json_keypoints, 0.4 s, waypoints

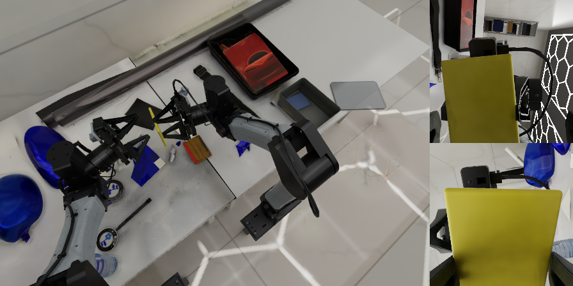R 358 -74 239, 30 95 -5, -15 0 -99, 70. L 377 -19 259, 18 -98 -5, 12 -3 99, 93. Camera 9 0 810, 35 -26 -90, -60 -80 0
{"right": {"points": [322.5, -187.9, 244.6, 364.9, -73.4, 283.3, 351.6, -73.7, 194.4]}, "left": {"points": [355.6, 98.7, 265.0, 383.4, -20.9, 315.1, 370.3, -17.5, 202.9]}}

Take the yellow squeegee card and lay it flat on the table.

{"right": {"points": [322.9, -185.9, 265.8, 356.1, -70.1, 303.7, 353.4, -70.2, 225.3]}, "left": {"points": [359.2, 95.8, 268.8, 388.0, -22.9, 319.9, 377.5, -20.7, 208.6]}}
